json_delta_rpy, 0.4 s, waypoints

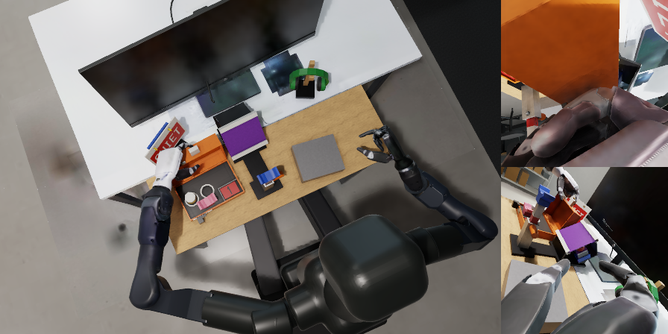R 322 -276 217, 52 85 -8, 73 -40 55, 32, tips 16 92 171, 17 140 186, 0 92 117, -19 97 120, -36 104 117. L 516 205 172, 3 -73 -69, 96 -18 23, 53, tips -5 85 166, -4 154 177, 10 97 113, 24 100 112, 41 104 109. Camera 177 167 1456, 18 -8 -98, -44 -90 0

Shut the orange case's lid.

{"right": {"position": {"x": 0.0, "y": -0.1, "z": 0.1}, "grip": 0.41, "thumb": {"thumb_x": -0.1, "thumb_y": 0.7, "thumb_z": -0.2}, "index": {"index_x": 0.0, "index_y": -0.8, "index_z": -0.2}, "middle": {"middle_x": 0.0, "middle_y": 0.0, "middle_z": -0.2}}, "left": {"position": {"x": -35.9, "y": 0.2, "z": 6.0}, "rotation": {"roll": 3.7, "pitch": -5.1, "yaw": 2.3}, "grip": 0.62, "thumb": {"thumb_x": 0.0, "thumb_y": 0.2, "thumb_z": 0.0}, "index": {"index_x": 0.0, "index_y": -0.3, "index_z": 0.0}, "little": {"little_x": 0.0, "little_y": 0.0, "little_z": -0.1}}}
